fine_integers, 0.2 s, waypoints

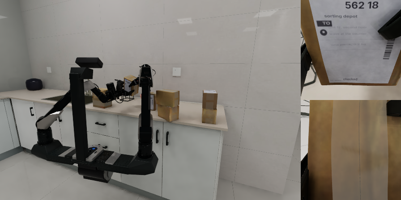R 471 -118 218, 49 75 -45, -87 44 -22, 79. L 461 -77 184, 88 -42 22, -35 -89 -29, 106. Camera -737 -523 371, 95 20 -22, 21 -98 0
47079,-11836,21782,-12009,16860,4639,7948,46076,-7660,18441,17652,-6911,23668,10600

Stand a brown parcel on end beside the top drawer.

46591,-11233,21571,-12210,16832,4929,6202,46516,-7557,18446,17798,-6749,23769,6636
